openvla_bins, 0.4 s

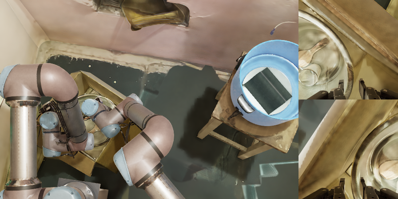R -175 96 1802, 28 20 94, -95 15 26, 29. L -446 108 1771, -6 6 100, -100 6 -7, 30. Camera 1369, 0 -24 -97

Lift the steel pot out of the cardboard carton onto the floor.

128 132 144 128 128 128 86 128 132 143 128 128 128 87
